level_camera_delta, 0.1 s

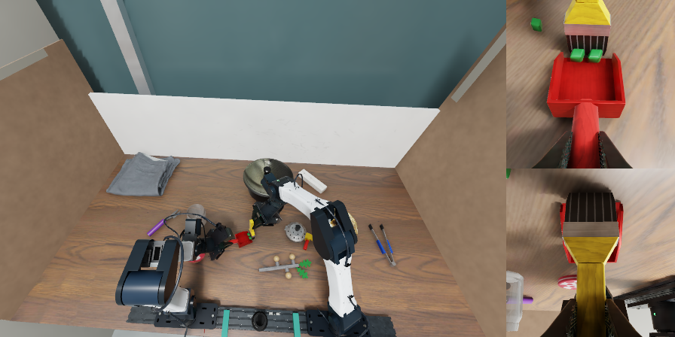R 21 786 391, -56 79 -27, 42 -2 -91, 17. L -78 841 341, 73 59 34, 43 -2 -90, 16. Camera 882, 2 74 67, 100 -2 0

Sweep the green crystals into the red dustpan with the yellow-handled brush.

R500500500500500500485 L500502500500500500484
